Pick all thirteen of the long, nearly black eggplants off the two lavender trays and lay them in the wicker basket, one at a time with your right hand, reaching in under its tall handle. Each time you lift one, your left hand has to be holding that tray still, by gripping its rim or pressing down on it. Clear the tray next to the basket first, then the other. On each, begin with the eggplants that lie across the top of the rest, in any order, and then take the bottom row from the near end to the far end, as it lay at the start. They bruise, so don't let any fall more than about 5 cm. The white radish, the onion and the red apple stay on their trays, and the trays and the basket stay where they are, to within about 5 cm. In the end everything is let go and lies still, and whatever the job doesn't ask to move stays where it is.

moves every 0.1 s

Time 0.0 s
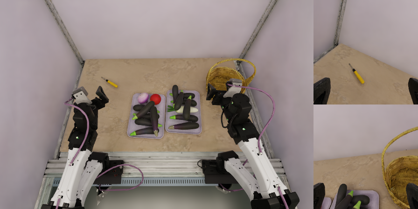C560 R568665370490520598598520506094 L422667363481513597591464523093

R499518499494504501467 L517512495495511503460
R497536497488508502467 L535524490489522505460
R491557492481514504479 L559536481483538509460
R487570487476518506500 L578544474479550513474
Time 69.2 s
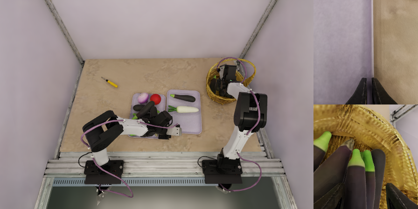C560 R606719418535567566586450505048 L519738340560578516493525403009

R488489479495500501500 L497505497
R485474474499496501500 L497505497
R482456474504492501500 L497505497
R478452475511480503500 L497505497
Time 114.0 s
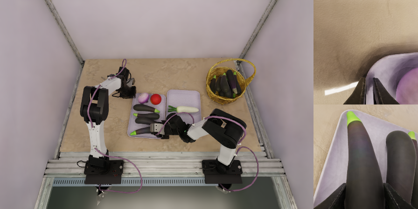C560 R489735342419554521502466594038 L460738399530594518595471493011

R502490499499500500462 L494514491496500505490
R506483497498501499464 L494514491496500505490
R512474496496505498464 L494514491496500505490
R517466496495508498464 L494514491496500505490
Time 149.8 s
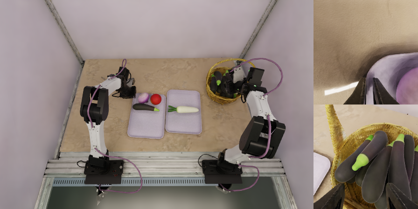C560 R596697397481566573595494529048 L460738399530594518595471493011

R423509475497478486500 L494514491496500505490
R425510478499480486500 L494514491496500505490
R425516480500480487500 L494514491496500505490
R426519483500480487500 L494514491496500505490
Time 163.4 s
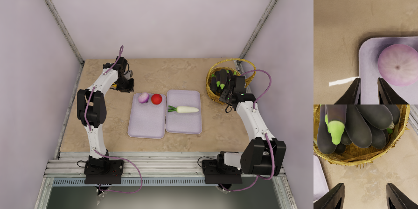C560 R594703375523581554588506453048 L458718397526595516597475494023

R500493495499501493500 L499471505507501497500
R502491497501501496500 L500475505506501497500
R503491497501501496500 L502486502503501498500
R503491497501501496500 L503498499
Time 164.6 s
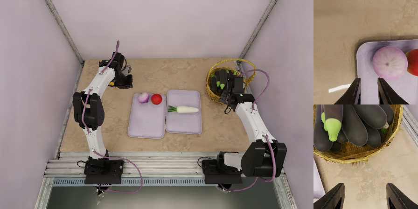C560 R594701374527580553588501453048 L458710399528593522596473491023

R500497502 L501506500
R500499502 L501504500
hold
hold
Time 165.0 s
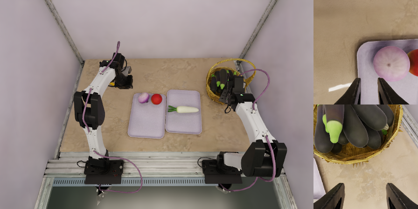C560 R594701374527580554588501453048 L458711399528594521596473492023

hold
hold
hold
hold
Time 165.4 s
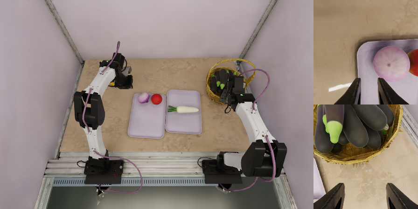C560 R594701374527580554588501453048 L458711399528594521596473492023

hold
hold
hold
hold
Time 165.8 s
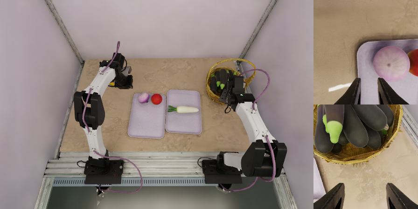C560 R594701374527580554588501453048 L458711399528594521596473492023

hold
hold
hold
hold
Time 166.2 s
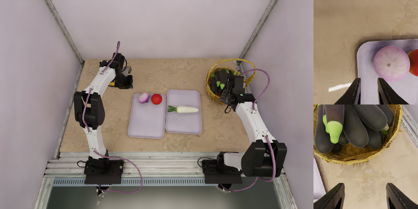C560 R594701374527580554588501453048 L458711399528594521596473492023

done
